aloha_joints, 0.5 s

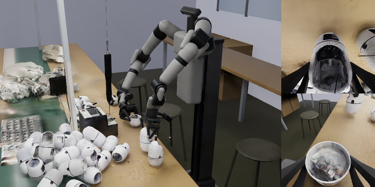R joints -30 34 -68 -68 28 -35 -56, 337 11 54, -23 92 -30, 97 24 0, 69. L joints -82 52 -113 -80 -64 -27 -11, 382 321 108, 21 1 -98, 0 100 2, 67. Camera 930 1692 857, -33 -88 -34, -94 35 0
[-1.426, 0.902, -1.966, -1.400, -1.109, -0.465, -0.185, 0.75, -0.522, 0.596, -1.184, -1.188, 0.482, -0.616, -0.985, 0.77]

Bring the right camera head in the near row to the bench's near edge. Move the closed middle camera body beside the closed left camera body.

[-1.404, 0.892, -1.960, -1.385, -1.118, -0.453, -0.175, 0.63, -0.503, 0.574, -1.164, -1.153, 0.476, -0.629, -1.004, 0.65]
